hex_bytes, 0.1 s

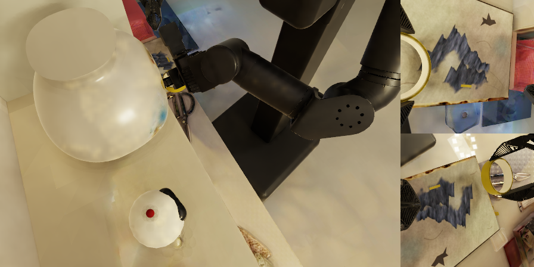R -174 624 746, 5 74 -67, -100 1 -7, 0. L -104 664 549, -32 77 55, 86 -1 51, 79. Camera 719, -2 89 46, 100 3 0

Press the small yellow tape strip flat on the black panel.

800800800800800800FFF84F8028948008008005E1
